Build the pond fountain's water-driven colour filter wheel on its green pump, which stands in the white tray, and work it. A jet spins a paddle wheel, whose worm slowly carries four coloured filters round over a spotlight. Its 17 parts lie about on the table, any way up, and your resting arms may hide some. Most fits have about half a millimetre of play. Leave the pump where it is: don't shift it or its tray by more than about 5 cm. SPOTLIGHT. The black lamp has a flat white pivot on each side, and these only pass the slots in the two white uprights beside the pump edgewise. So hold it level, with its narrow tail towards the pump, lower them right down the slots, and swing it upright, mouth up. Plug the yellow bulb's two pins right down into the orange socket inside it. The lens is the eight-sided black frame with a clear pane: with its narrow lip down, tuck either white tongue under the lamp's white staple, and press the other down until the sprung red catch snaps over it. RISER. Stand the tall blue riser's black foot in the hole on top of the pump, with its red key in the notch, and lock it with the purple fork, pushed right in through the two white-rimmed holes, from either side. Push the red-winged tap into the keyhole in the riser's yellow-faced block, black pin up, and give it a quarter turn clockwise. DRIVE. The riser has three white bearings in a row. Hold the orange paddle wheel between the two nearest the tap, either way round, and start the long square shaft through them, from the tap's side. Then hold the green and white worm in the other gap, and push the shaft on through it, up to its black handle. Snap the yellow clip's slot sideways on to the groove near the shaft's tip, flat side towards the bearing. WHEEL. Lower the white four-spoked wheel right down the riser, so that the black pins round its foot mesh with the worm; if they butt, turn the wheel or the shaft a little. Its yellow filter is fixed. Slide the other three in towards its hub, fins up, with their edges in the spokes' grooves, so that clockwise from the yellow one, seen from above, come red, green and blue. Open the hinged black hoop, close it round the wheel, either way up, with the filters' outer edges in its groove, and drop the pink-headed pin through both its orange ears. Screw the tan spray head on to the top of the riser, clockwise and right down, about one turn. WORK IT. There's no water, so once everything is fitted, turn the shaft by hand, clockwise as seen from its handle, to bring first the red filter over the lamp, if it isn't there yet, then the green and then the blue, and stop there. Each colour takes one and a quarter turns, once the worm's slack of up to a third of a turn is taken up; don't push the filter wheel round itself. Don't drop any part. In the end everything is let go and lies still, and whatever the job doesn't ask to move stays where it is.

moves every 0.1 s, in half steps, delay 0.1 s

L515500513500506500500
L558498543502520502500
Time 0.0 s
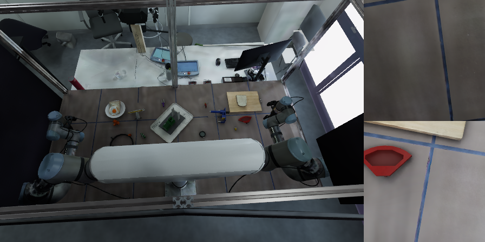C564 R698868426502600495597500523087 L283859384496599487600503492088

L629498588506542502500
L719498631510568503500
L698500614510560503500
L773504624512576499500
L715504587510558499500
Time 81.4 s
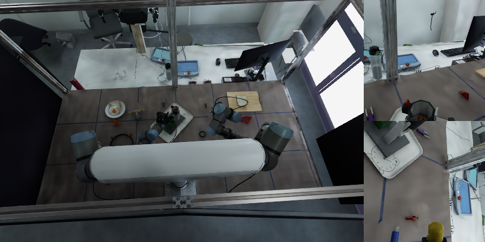C564 R570837446466567566501430572019 L482838430538546580592490463041

R389418516500528560490
R391418514498526560490
R391418514498526560490
R417438509497518546490
R442458507498512532490
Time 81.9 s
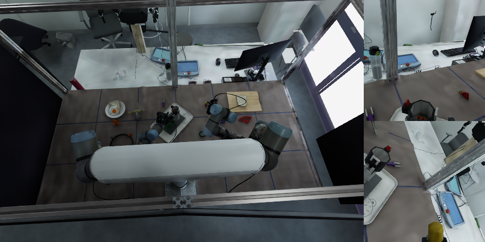C564 R554825449457555571532435569019 L482838430538546580592490463041

R466476502499506520490
R482488501499504510490
R490494499
R492496500
R494498500
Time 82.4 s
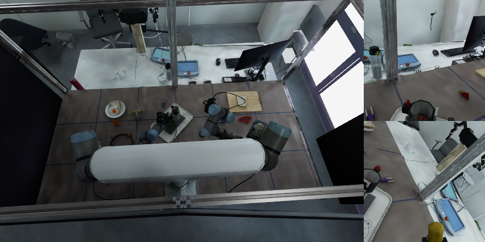C564 R550822449455552572539439569019 L482838430538546580592490463041

hold
hold
hold
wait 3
L502500500494496496491
L502498500489492489491
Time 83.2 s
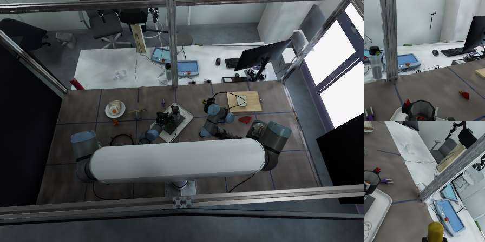C564 R550822449455552572539439569019 L482838430538546580592490463041

L512492503479484483491
L522484505471478474490
L532480506469478474500
L538478506469478474500
L540476506471480476500
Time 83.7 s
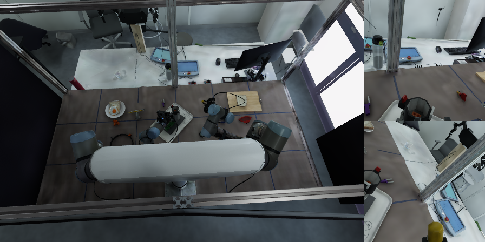C564 R550822449455552572539439569019 L486837431535553577593475475031

L536478506477484481500
L538478506479486483500
L538478508481486483500
L540476508481486485500
L542476508481486485500
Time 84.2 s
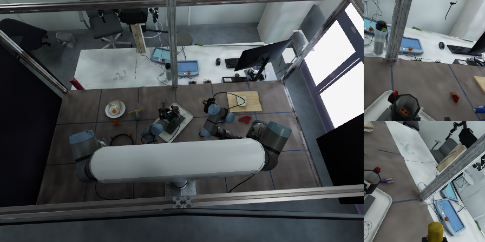C564 R550822449455552572539439569019 L491834432535558574592464484031

L538478508483488487500
L538478508485488487500
L538478508485488487500
L540478508485488487500
L542478508485488487500
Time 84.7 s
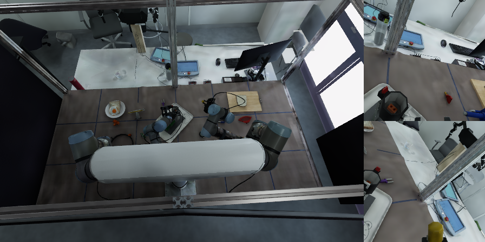C564 R550822449455552572539439569019 L497830433534562570590456495031

L544476509485488487500
L536480508487490489500
L536480508487490489500
L538480508487492489500
L540478508487490489500
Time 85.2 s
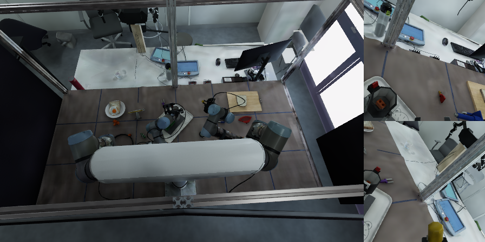C564 R550822449455552572539439569019 L502828434534565568587451502031

L542476508487490487500
L542476508487490487500
L540476508487490487500
L540476508487490489500
L542476508487490489500
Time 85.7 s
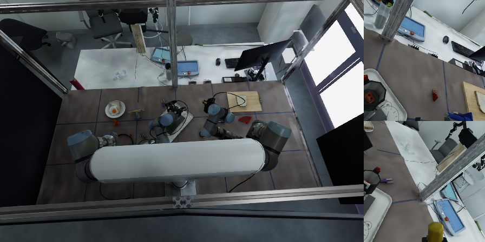C564 R550822449455552572539439569019 L508824435535567565584446510031

L542476508485490489500
L544476509485490487500
L543476511485490487500
L542476508487490487500
L542476508487490489500
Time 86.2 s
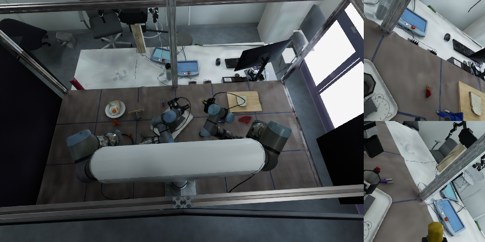C564 R550822449455552572539439569019 L515821436536570561579442519031

L542476508487490489500
L542476508485488489500
L544476509485488487500
L543476511485488487500
L540478508487490489500
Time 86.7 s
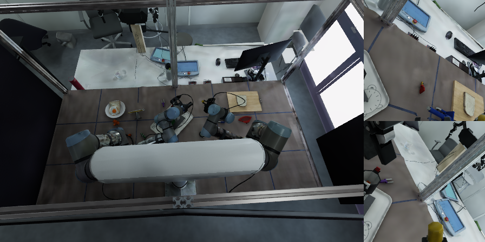C564 R550822449455552572539439569019 L521818437537572558575439527031

L540476508487490487500
L540476508485490487500
L540476508485488487500
L542476508483488487500
L540476508485488487500
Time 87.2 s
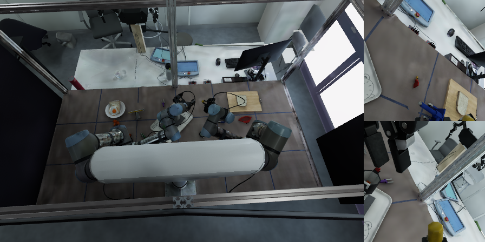C564 R550822449455552572539439569019 L527814438539574555569437536031

L532480508487490489500
L530482506487490489500
L528482506487490489500
L528484506487490489500
L528484506487492489500
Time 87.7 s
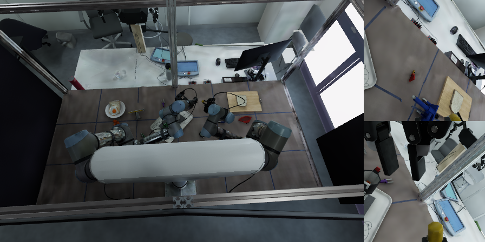C564 R550822449455552572539439569019 L532812439541576551562436545031

L526484506489492489500
L524484505488492491500
L524484505490492491500
L518488505492494494500
L516490505492494494500
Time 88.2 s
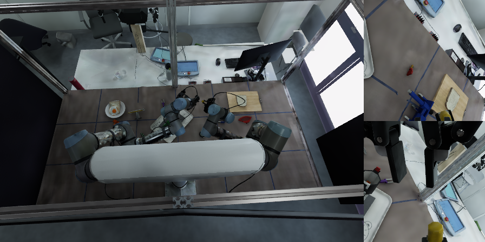C564 R550822449455552572539439569019 L535810440542577549558436551031

L514490503492494494500
L514490503492494492500
L514490503492494492500
L514490503492494492500
L512490503492494492500
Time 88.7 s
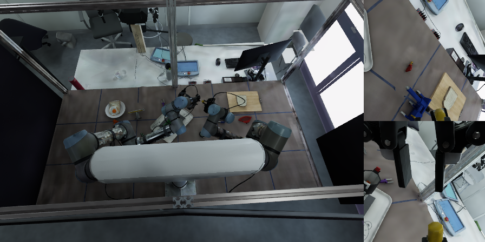C564 R550822449455552572539439569019 L537809440543577547554436555031

L512492503492494494500
L510492503492496494500
L510492503494496496500
L510492503494496496500
L510492503494496496500
